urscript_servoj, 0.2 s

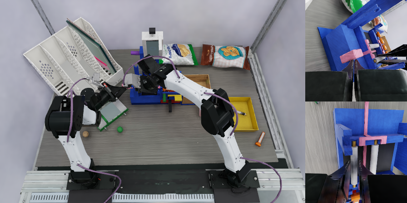R joints 42 129 115 -45 -9 -49, 404 62 112, 26 46 -85, 96 0 30, 11. L joints -1 113 34 73 37 -46, 418 180 105, 79 -61 -8, -34 -55 76, 0. Camera -140 21 964, 49 2 -87, -1 -100 -2
servoj([0.7389, 2.2494, 2.0019, -0.7812, -0.1510, -0.8610]) # right
rq_move(221) # right
servoj([-0.0189, 1.9669, 0.5896, 1.2749, 0.6495, -0.8043]) # left
rq_move(255) # left

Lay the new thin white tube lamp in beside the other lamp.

servoj([0.7469, 2.2740, 1.9908, -0.7479, -0.1574, -0.8404]) # right
rq_move(255) # right
